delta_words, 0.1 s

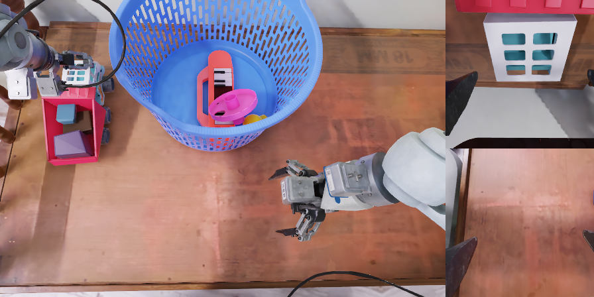R 131 644 126, -51 86 0, -9 -6 99, 101. L -339 710 483, 4 89 46, -100 5 -1, 100. Camera 865, 5 93 36, 100 -5 0

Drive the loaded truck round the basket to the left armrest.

R right 0 tipaway 0 open 1 L right 1 up 23 near 46 tipaway 0 open 1
